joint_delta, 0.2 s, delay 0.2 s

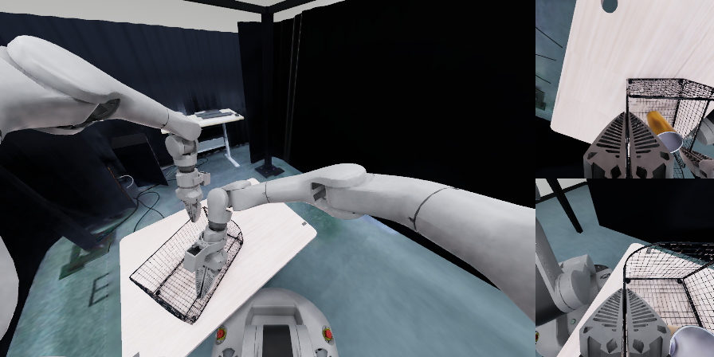R joints 20 7 -105 -68 23 -1 66, 203 247 84, -53 24 -82, 41 91 0, 5. L joints -63 28 153 -70 -113 67 -18, 461 354 141, -21 10 -97, -42 -91 -1, 4. Base. Camera 51 26 694, 79 0 -62, 0 -100 0

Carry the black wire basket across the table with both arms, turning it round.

R500498500500501501500495 L502498500507500501493496 B500500500
